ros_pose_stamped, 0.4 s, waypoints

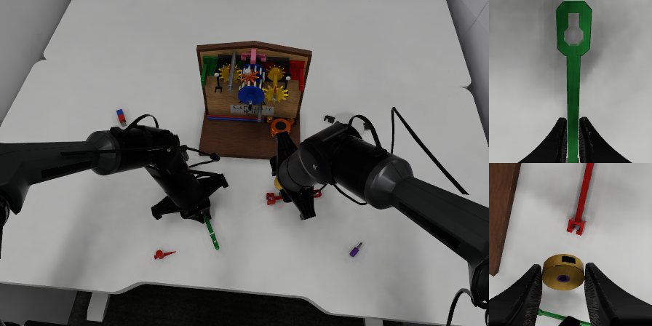R 311 -83 133, 27 20 -94, -87 -38 -33, 30. L 264 64 55, -9 -28 -96, 46 -86 21, 7. Camera 16 -43 702, 50 5 -87, 10 -99 0
right_pose: {position: {x: 0.3109, y: -0.0832, z: 0.1328}, orientation: {x: -0.829, y: 0.534, z: -0.058, w: 0.160}}
right_gripper: {position: 0.0298}
left_pose: {position: {x: 0.2645, y: 0.0638, z: 0.0546}, orientation: {x: 0.962, y: 0.231, z: -0.075, w: 0.126}}
left_gripper: {position: 0.0073}

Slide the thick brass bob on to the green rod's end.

right_pose: {position: {x: 0.3375, y: -0.0573, z: 0.2208}, orientation: {x: -0.925, y: 0.248, z: -0.255, w: 0.135}}
right_gripper: {position: 0.0000}
left_pose: {position: {x: 0.2763, y: 0.0064, z: 0.0883}, orientation: {x: 0.813, y: 0.500, z: -0.025, w: 0.297}}
left_gripper: {position: 0.0000}
